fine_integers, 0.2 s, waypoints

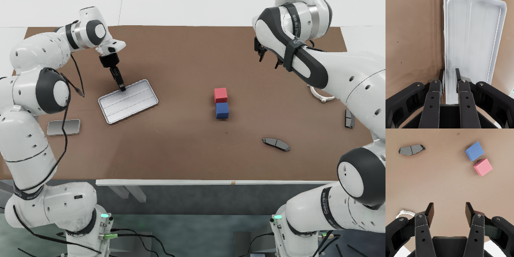R 479 -277 296, 0 0 -100, 52 85 0, 56. L 557 312 20, -49 -25 -83, -74 -39 55, 21. Camera -154 -19 1092, 43 1 -90, 0 -100 -1
47947,-27691,29602,-8513,-30210,16,5582,55657,31151,1986,22347,-13572,-4128,2081

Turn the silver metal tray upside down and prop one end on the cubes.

47918,-27704,29607,-8513,-30209,15,5609,55833,31265,718,22506,-13668,-4002,418
